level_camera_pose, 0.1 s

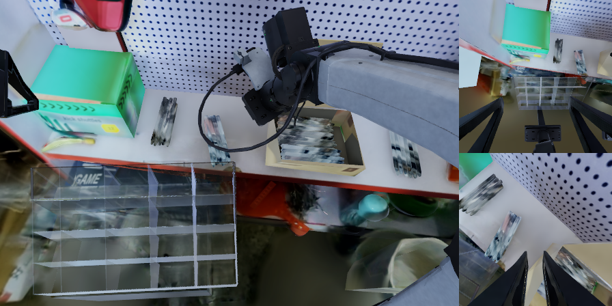R 65 427 376, -26 84 47, 79 -10 60, 25. L -287 239 210, -2 89 45, 100 -1 6, 98. Camera 550, 1 86 52, 100 -2 0
R516607344474584547579490560025 L428560303498589545600499506098

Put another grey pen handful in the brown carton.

R510611342486592537591497541055
